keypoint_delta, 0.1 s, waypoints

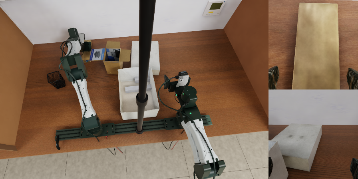R 213 702 450, -21 8 98, 98 5 20, 93. L -397 835 790, -7 80 60, 99 1 10, 84. Camera 890, -1 89 46, 100 2 0

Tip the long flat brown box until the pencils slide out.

R500500500 L502511505504502499496502497
